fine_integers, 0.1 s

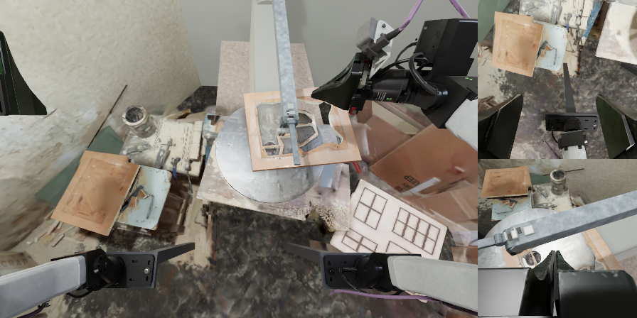R 374 -169 210, 32 90 -29, 94 -34 -3, 0. L 273 356 319, 48 1 -88, -1 -100 -2, 87. Camera 90 0 611, 32 0 -95, 0 -100 0
37422,-16907,20985,-17186,-11781,-12418,0,27283,35568,31944,-30249,271,-7798,8700

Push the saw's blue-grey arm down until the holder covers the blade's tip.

37074,-16394,22034,-16669,-11930,-12624,0,27270,35562,31955,-30251,277,-7801,8700
